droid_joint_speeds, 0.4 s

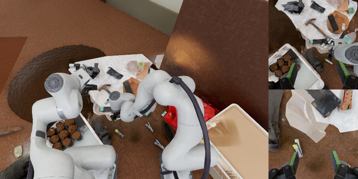R joints 5 42 36 -125 -54 151 41, 366 145 145, 2 2 -100, 69 -72 0, 74. L joints 4 -62 6 -159 0 126 10, 353 286 590, 48 -2 -88, -2 -100 1, 88. Camera -130 7 1369, 52 1 -86, -1 -100 -2

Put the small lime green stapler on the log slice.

[0.11, -0.02, 0.02, -0.14, -0.10, 0.07, 0.12, 0.15, 0.00, 0.00, 0.00, 0.00, 0.00, 0.00, 0.00, 0.00]
